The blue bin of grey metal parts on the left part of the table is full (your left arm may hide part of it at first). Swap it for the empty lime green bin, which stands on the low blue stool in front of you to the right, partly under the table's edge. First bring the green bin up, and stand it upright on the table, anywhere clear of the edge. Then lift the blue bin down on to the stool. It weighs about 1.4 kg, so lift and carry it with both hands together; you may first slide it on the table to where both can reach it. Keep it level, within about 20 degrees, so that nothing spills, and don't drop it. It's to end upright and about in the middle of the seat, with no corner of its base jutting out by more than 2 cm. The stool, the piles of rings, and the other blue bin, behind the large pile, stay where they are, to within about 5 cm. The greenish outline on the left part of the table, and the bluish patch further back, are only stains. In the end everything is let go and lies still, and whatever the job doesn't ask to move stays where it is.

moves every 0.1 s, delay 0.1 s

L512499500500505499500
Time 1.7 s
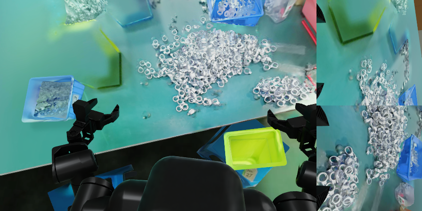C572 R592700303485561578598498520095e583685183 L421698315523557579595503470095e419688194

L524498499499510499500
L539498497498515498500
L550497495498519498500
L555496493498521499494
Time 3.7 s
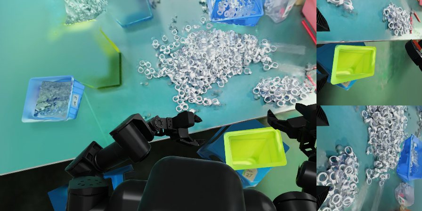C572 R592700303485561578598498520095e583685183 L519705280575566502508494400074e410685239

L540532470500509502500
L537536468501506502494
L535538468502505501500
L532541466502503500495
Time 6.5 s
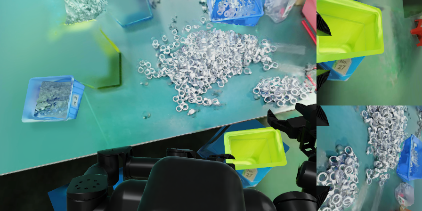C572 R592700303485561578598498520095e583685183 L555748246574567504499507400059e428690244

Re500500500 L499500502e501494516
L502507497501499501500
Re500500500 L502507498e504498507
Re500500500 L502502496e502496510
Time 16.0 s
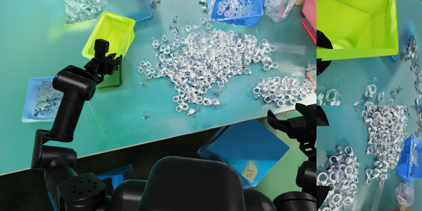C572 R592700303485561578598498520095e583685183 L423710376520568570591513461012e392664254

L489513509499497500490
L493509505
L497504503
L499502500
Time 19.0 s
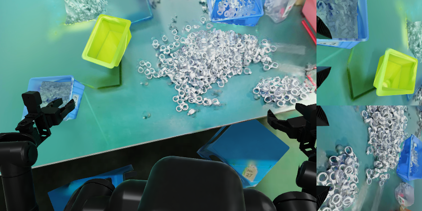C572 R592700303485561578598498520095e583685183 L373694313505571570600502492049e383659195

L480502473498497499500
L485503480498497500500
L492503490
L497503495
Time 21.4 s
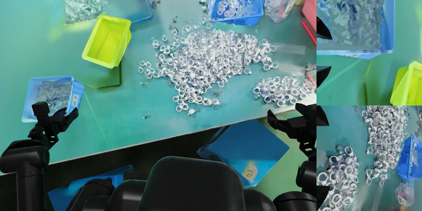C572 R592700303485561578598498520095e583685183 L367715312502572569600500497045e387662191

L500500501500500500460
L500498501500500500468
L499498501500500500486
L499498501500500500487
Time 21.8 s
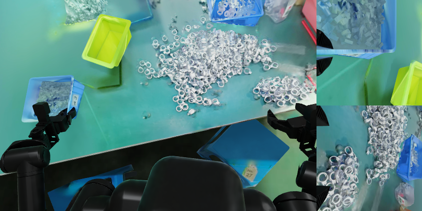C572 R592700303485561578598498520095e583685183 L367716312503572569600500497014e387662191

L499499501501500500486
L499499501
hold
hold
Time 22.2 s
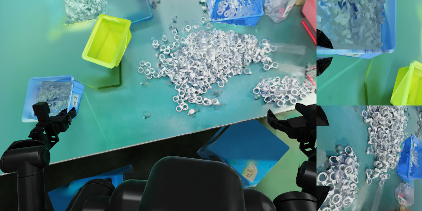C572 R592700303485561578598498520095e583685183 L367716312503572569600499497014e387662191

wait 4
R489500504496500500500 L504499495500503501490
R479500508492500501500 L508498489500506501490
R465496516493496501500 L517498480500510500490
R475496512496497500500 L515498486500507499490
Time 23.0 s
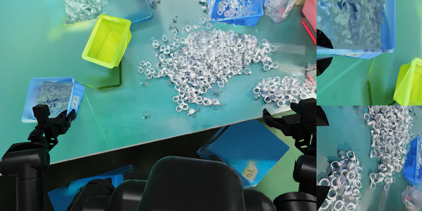C572 R587702305485567572598501520095e587686190 L368716308505572569600501491014e387660188

R489495505497500500500e543480515 L509499495500503499490
R480498507490501500500e565467540 L513499489500507499490
R467495513485502499492e576455563 L525499476500515499490
R451489516481501500492e583441581 L533499470500518499490
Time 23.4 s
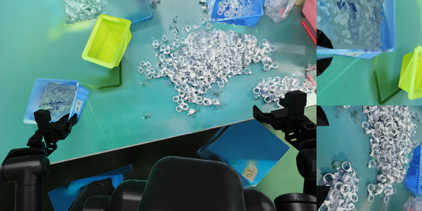C572 R580703308482570570597502523095e593686198 L371716304510572569599501485014e388657184

R439484516478501500490e579433594 L534500470499518499490
R436483513474504500493e567431604 L533501471499518499490
R441490508471508498493e546438606 L534501474499519499490
R448498504469510495495e525446603 L535501476499519498490
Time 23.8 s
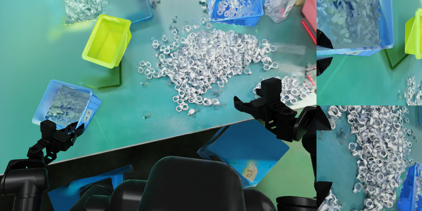C572 R558699318474571566595507530084e606677217 L383715291529572563590502457014e390649174

R453505503471511492493e506458593 L536502478499518498490
R456509504477509491495e488472579 L537502480499518498490
R453508506487505493493e476487559 L538501483499519499490
R449502509497501498495 L540501485499519498490e497497502
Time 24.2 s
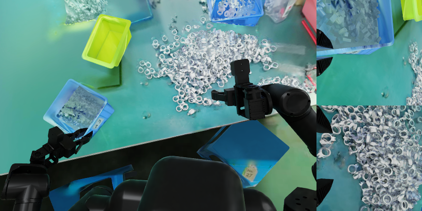C572 R538699321483586547598510518077e607667244 L395715283544572554576502435015e390644171

R451499509501500500493 L541501487498519498490e496500505
R450498508502500501494e472501525 L541501489499519498490
R450498508502501502492e475497524 L543501493499519498490
R451498508502501502494 L545501494498519498490
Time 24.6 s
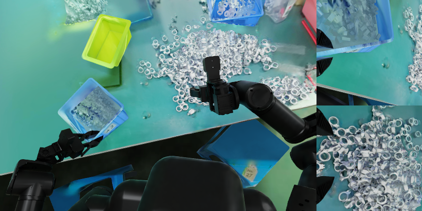C572 R518699325483586548598510516069e595669256 L409715279556572540557502418015e388643174

R450499506502500502493 L547500497499520498490
R500500500500500500500 L500500500500500500490
R500500500500500500504 L500500500500500500490
R495500505 L495501501500500501487
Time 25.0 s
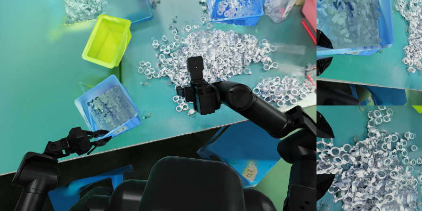C572 R507699327482585549598511516063e587669261 L416714279560572533546502411014e384642178

R488500498 L504501501500502500487
L503501499499500499487
L503501499
L503501499
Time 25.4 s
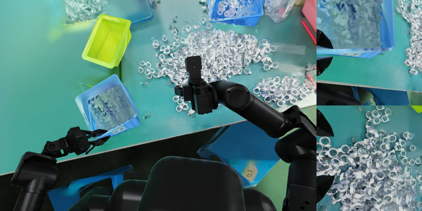C572 R505699327482585550598512516068e586670262 L415715280560573533545504411014e384642178

R498499501 L505499499499501500490
R496499501 L506496499
R492500500e503490508 L510495499500503499490
R489500501e503487510 L513495499500505498490
R487500501501500500495 L518496500500507499490
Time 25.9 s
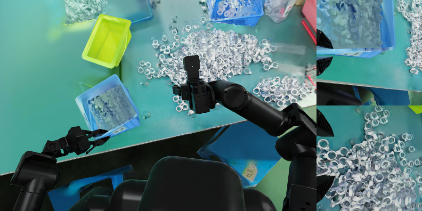C572 R503698328482585550598512515068e585668264 L416714280560574532544503410014e384642178

R482500501501500501495 L521496500500507499490
R480501500500500501494e491492510 L522496500500508498490
R480500501e493489512 L522497500500508498490
R481500501501499500500 L522497501500508499490
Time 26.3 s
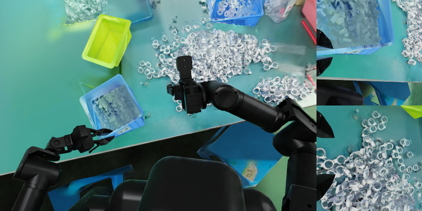C572 R496698329481584551598513515063e582665267 L421714280562574526536503407014e382641181

R480501501 L522497501500508499490
R481501501501500501500 L522497500500508498490
R481499501e491489511 L521497500500508498490
R480500500500500501494e492485513 L521497500500508498490
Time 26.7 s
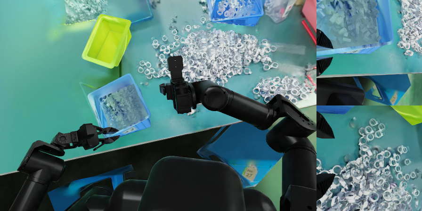C572 R488698330480583552598514515062e577664270 L428714280564574520527503404015e379641186

R481500502501500500494 L522498500500507499490
R481501501500500500493 L522498500500507499490
R481500501 L522499499500508499490
R483500502501500501500e491488510 L519500499499507498490
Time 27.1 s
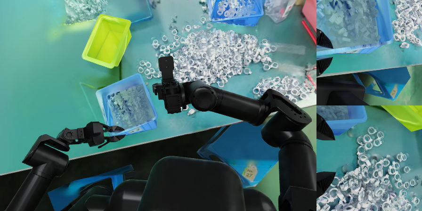C572 R480698330480583553598515515055e573660274 L434714281566574515518504402015e376641192

R486500501e494485510 L517501498499506498490
R492501501 L513502498499504499490
R493501500 L510503498499503499490
R496501499 L507503497
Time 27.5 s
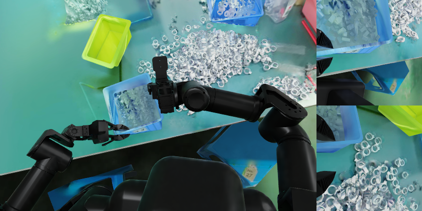C572 R475698331479582553598515515054e570657277 L439714282568573511512504401015e375641197

R498500499e500493504 L504502496
Re501493504 L503502495
L503502495
L503502495
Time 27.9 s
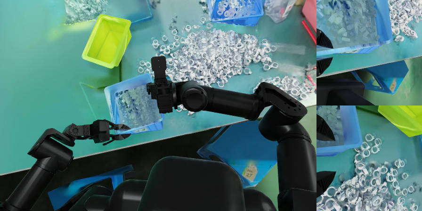C572 R475698331479582554598515515054e569655278 L440714282568573511511505401015e374641198

L503502495
L503502495
L503502495
R495503503500497500500 L503502495498501500523
R491506506500494499500 L503502495498501500523
R487514511501493498500 L503503496498498499520
R483522513501492499500 L502503499498494499509
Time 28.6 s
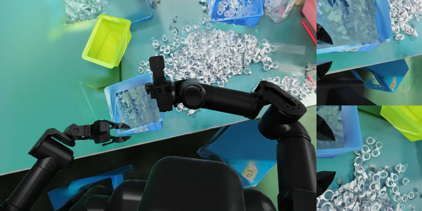C572 R472700333476582552597515521054e568654279 L440714282568573510511503401032e374641198

R487530512500495499500e486495503 L502503500498493499500
R492532511e487500501 L502502500498494498500
R495526508 L502502500498494498500
R496520504 L501502500498493499500
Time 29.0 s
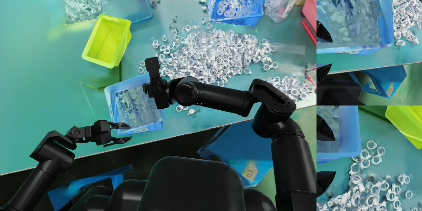C572 R467711337473582551595515527054e563653280 L440715282568572514520501402037e375642195

R497513502500500499486 L502501500499496499500
R498509501500500499486
R499504500500499500460 L500500500500500500462
R500502500500500500460 L500500500500500500462
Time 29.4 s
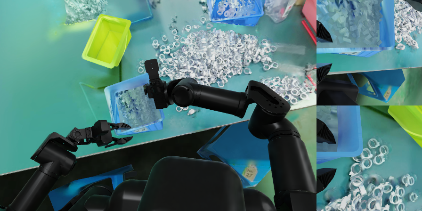C572 R466716338474582551595514527039e560654279 L441716282568572516524500403033e376642194

R500501500500500500467 L500500500499500500472
R500501500500500500485 L500500499499500500486
R500501500500500500485 L500500499500500500486
R500501500500500500485 L500500499500500500486
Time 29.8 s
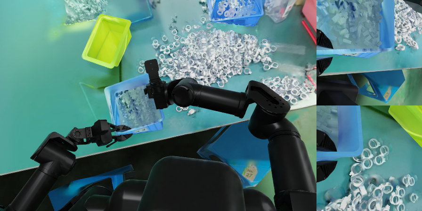C572 R466716338474582551595514527016e561654279 L441715282568572517524500403014e376642194

R500495500 L500494499
R500489500 L500488499
R501477501 L502478500
R500466504 L502469503
R501464504 L504469503
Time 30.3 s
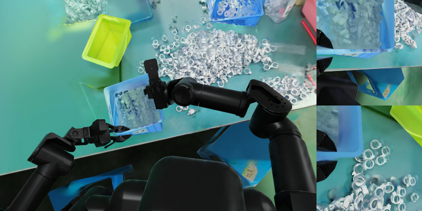C572 R466714337474583549595513527016e561653280 L441712281567572515524498403014e376642192

R503467503 L506472501
R502479502 L505483500
R499488504 L503492502
R499493503 L502496501
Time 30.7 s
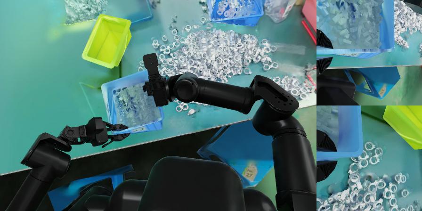C572 R467704337474583550595513527016e563650281 L442703281567572516524499403014e377641190

R499493503 L502497501
R499493503 L502497501
R499493503 L502497501
R499494503 L502497501
R499495502 L501498500
R499497502
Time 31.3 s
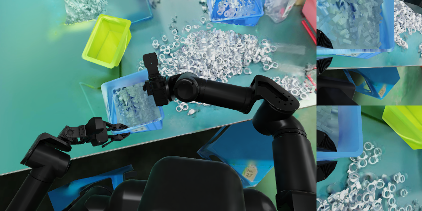C572 R467703337474583550595513527016e563650281 L442702281567572517525500403014e377641190

R499498501
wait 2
R510495498501502500490 L508496499500502500490
R521491495501504500490 L514492497500504500490
R536489489500507501490 L523488495500507500490
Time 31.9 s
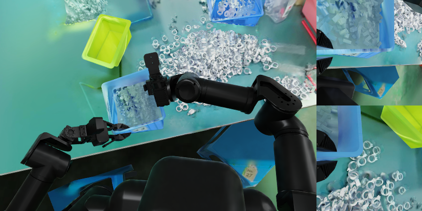C572 R470701337475582552596513526016e566650281 L444701281568572516523500403014e377641191

R547487484499509501490 L530486493499509500490
R551487481499510500490 L533486492500510500490
R551488479500510500490 L533488491500510501490
R550492476500510500490 L533491488500510501490
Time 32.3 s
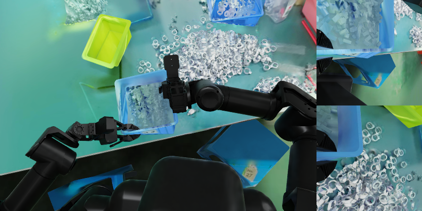C572 R486696331481582554598513515016e580652277 L454696278570571508512500401014e374640197

R549494474499509500490e542497481 L533493486500510500490
R548497472499508500490e542494479 L533496485500510500490
R548499470500508500490 L534498484500510500490
R547503468500508500490 L533501482499509500490
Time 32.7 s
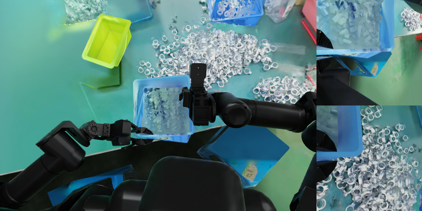C572 R509692319489582556599514499016e599652267 L470692272570571498497500400014e371636212

R547505467499508500490 L533502481500509500490
R546507466499508500490 L533505480500509501490
R546508466499508500490e537487462 L534506480500508501490
R545510465499507500490e536482459 L534509479500508501490
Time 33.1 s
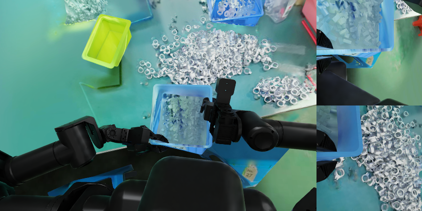C572 R529693307496582557598514487016e614650252 L484693265569571489485500401014e371626232

R545512465499506499490 L534511479500508501490
R545515465499506499490 L535512479499508501490
R546515465499506499490 L536513480500508501490
R547516466498506499490 L538514480500507500490
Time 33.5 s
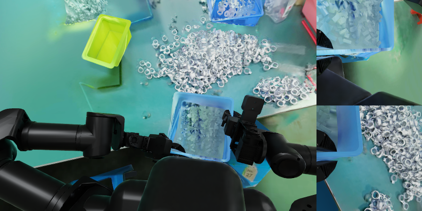C572 R545696296501581559597514479016e626643235 L497696257568572483476500403014e380614258

R548517466498505500490 L539514480500506500490
R549518467498505500490 L540514481500506500490e556507549
R550519467497506499490 L541515481499506500490e558511542
R550520468497506498490 L541517482500506500490
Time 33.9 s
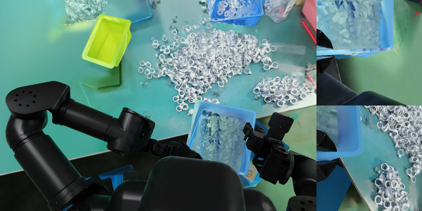C572 R566702282504581558595515472016e633622211 L516702248566572477468500405014e404615282

R550520468498506499490 L542517482500505500490
R550522468498506499490e492459484 L543518481500505500490
R550524468498506499490e492467493 L543520481500505500490
R549526468498505499490 L542522480500504499490
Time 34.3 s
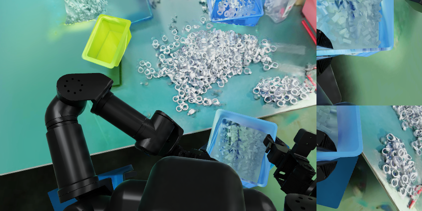C572 R585710271508581558592515465016e631605199 L532709240564572473461500408014e427624292

R548527467498505499490 L542523480500504499490e544539501
R546531466497505499490 L539527479500504500490e539545495
R543534466497504498490 L537530477500503500490
R534542467498503498490 L529538477
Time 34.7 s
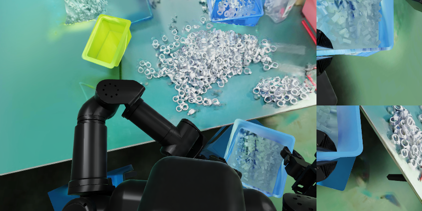C572 R602720260511581557591515460016e630602199 L548720232562572470456500410014e445639292

R526548469498503499490 L522545477500502499490e519551480
R512554481498499499490 L510550484499499500490e502556476
R501555494498496499490 L503552491498495500490
R495548515498493499490 L500547506499492500490
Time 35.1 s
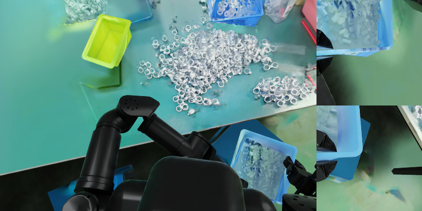C572 R609740253512581557591515461015e633616203 L555738225563572469456500410014e451657285

R494540530499492499490 L501541517500490500490e485534478
R496532543500491499490 L505534527501489500490e484532477
R497530545500490500490 L508530528500488500490
R500527548501489500490 L514528530500488500490
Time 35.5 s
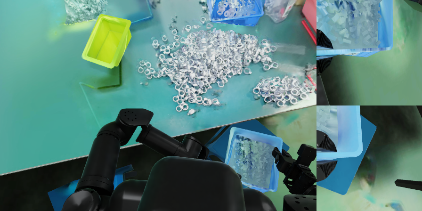C572 R606756267504582557595514473015e633631210 L556754232566572477468499405014e447670277

R503526549500489499490 L517527530501488500490
R508523541500491499490 L520524525501489500490e508523476
R510521534500492499490 L522522521501490499490e510523474
R512519523499493499490 L522518512499492499490
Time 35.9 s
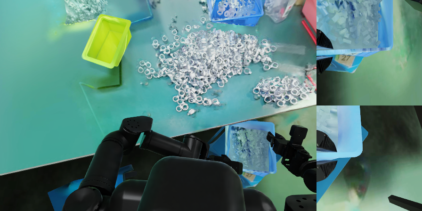C572 R606765284495582557598515487015e631640217 L561764243568572488482500402014e448676270

R513517518500495499490e494516505 L521515509500494500490
R510515509e495514501 L513514504501496500490
R507514500 L505513499e503512483
R505511496 L502509496e499511484
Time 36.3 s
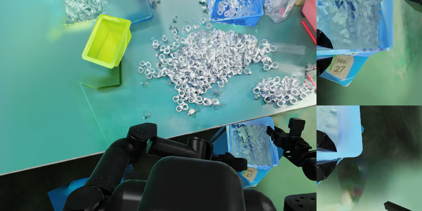C572 R609772293491582557599514496015e628646220 L568771247569572494492500400014e454681264

R504508497 L502505497
R504505497 L500504498
R504503496 L499503498
R504503496 L499503498
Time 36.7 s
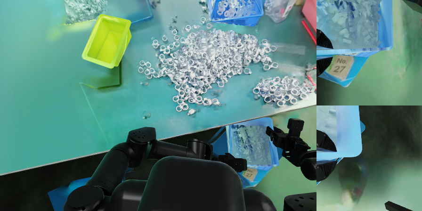C572 R609774293491582557599514496015e627648221 L569773247570571494492500400014e453684260

R504503496 L499503498
R504503495 L499503498
R504503495 L499503498
R503503496 L500502498
R503503496 L499502498
R503502496 L499502498
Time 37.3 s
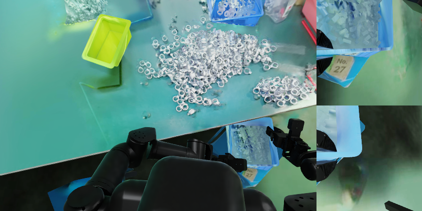C572 R609774293491581557599514496016e627648221 L569773247570571495492500400014e454684260

R503502496499500499531 L499502498500501501532
R503503496499500499531 L499502498500501501532
R503503495499500500526 L500500499500500500528
R500503494498500500510 L499500503500499500512
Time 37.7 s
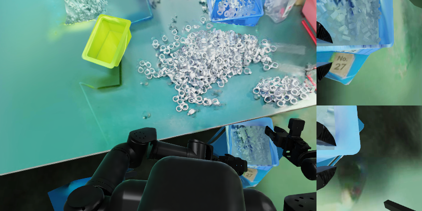C572 R610774293491581558599514495039e627648221 L569773245569572493491499400038e454684260

R499503494 L499500503
R499502496 L499501503
L500501503
L500501502
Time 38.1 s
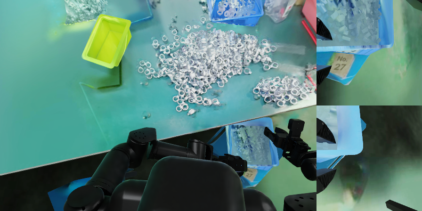C572 R610775292492582557599514495045e628648221 L569773246570572494492499400046e453684260

R501492497 L498492501
R502483495 L495483501
R502471491 L492470502
R500463487 L489462502
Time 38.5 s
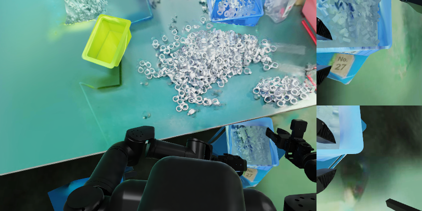C572 R611770290492582556599513495045e629643219 L567769246569572494492499400046e450683262

R499461484 L487459502e473494509
R496462482 L484460502e472495506
R495470484 L487468500
R496479487 L491476500
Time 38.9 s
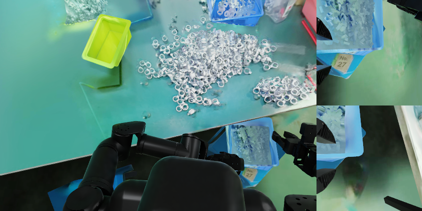C572 R611755283492582556599513495045e633630212 L560754247569572494492499400046e441680266

R497490493 L495488500
R498498497 L499496501
R498500499
hold
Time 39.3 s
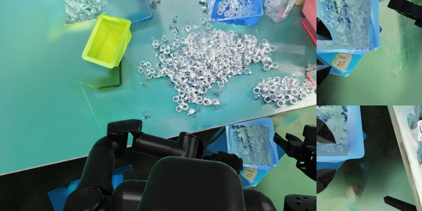C572 R611751281492582556599513495045e633626210 L559750247570572494492499400046e438679267

hold
hold
hold
hold
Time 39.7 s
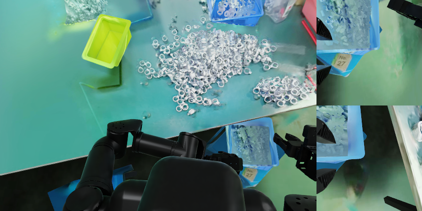C572 R610751280492582556599514495045e633626210 L559750247570572494492499400046e438679267

hold
hold
hold
hold
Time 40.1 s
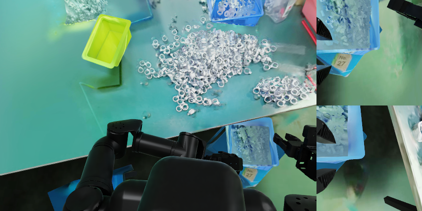C572 R610751280492582556599514495045e633626210 L559750247570572494492499400046e438679267

hold
hold
hold
hold
